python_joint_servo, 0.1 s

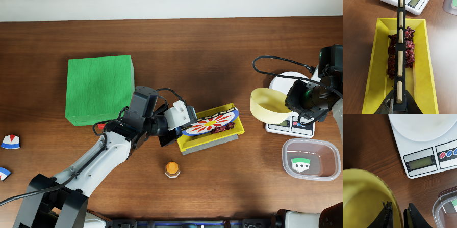R joints -9 87 78 -67 -6 22, 322 -279 188, 26 7 -96, -48 -86 -19, 9. L joints -25 87 46 -8 38 36, 288 2 128, 21 -77 -60, -96 -28 2, 9. Camera 28 40 906, 35 1 -94, -1 -100 -1
right.servo_j([-0.156, 1.524, 1.368, -1.176, -0.103, 0.391])
right.gripper.move(0.009)
left.servo_j([-0.440, 1.512, 0.796, -0.141, 0.655, 0.623])
left.gripper.move(0.009)

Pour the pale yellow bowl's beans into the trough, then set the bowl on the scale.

right.servo_j([-0.192, 1.467, 1.097, -0.712, 0.190, 0.592])
right.gripper.move(0.000)
left.servo_j([-0.460, 1.497, 0.777, -0.131, 0.611, 0.622])
left.gripper.move(0.000)
